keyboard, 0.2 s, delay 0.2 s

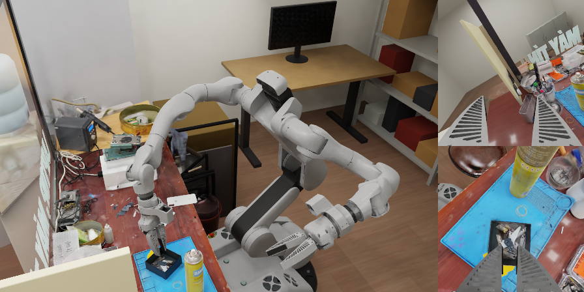R -228 1177 1008, 15 97 -21, -49 -12 -87, 27. L 164 865 711, -87 29 -41, -22 52 83, 99. Base. Camera 1275, 0 56 83, 100 0 0

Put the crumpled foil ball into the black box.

R> d1 r2 s1 x1 L> z2
